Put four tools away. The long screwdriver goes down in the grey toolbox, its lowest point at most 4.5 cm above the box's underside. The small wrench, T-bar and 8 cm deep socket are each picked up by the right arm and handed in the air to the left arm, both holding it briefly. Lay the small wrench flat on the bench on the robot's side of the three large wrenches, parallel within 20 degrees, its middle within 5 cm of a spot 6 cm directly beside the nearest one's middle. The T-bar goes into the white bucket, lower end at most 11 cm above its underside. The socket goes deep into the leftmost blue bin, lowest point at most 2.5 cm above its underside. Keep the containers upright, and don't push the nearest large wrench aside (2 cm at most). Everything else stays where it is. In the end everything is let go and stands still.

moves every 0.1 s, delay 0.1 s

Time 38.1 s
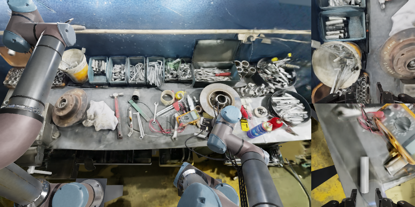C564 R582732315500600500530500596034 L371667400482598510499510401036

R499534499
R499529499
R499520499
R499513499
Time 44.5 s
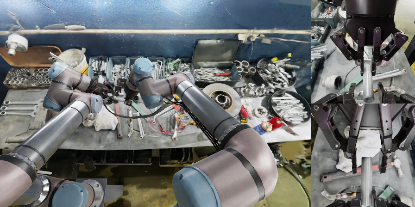C564 R464699354466594500501500600019 L454694354564577499500500400041

L501502499
hold
hold
L500501500500500500460
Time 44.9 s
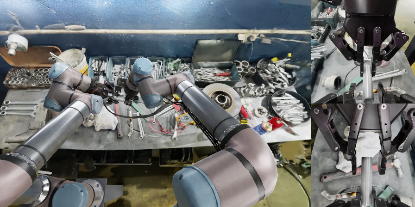C564 R464699354466594500501500600019 L454694354564577499500499400041

L500501500500500500460
L500501500500500500460
hold
L500500500500500500473
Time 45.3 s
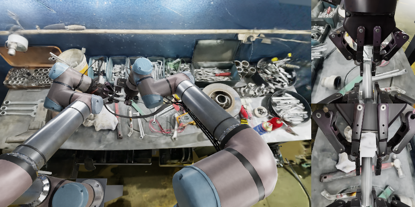C564 R464699354466594500501500600019 L454695354564577499500499400024

L500500500500500500481
L500499500500500500481
L500499500500500500481
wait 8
R500500499500500500519
R500500499500500500519
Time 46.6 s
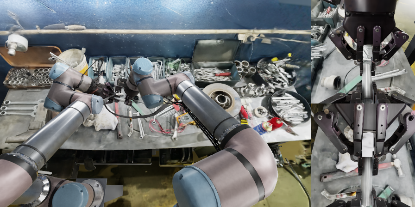C564 R464699354466594500501500600019 L454695353564577499500499400019

R500500499500500500519
R500500500500500500519
R500500500500500500513
hold
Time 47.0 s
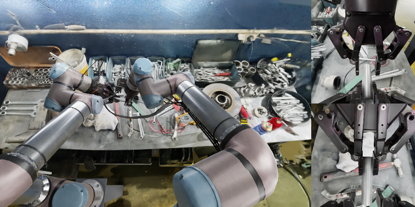C564 R464699353466594500501500600038 L454695353564577499500499400019

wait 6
R500498500
R501496500
R505486500 L499500500
R509477501500499500500 L498500500
R520476503502489497500 L486496501
R530478504504480493500 L475492501
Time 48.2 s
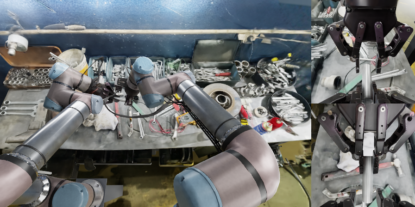C564 R465696353466594500500501600038 L454694354564577499500499400019

R538492506505470490500 L457488511500500504490
R542505508507463487500 L441484521500499508490
R544517509507458486500 L436487543499497517490
R544524510508455485500 L436490561498496524490
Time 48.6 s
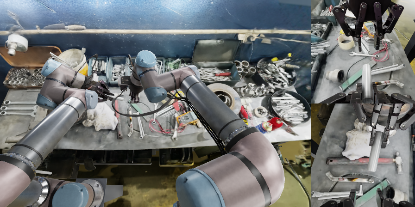C564 R473694355473596497479497598038 L445692356562578500500499400019

R545531510507453485500 L440495577497494530490
R545535510507452485500 L444498587497494534490
R544538510507453487500 L447500593497493536490
R544542510506453488500 L449501596497493537490
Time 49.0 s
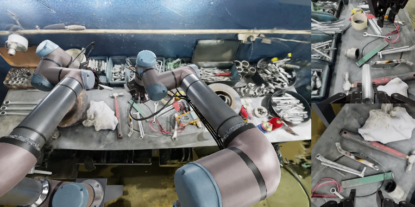C564 R485701357489599496439496579038 L429690376539592500506498400019

R542543510506455491500 L451502596497493537490
R540544509505457492500 L452503595497493537490
R536543508504461494500 L456509588497493534490
R533542508503464495500 L460514581498494531490
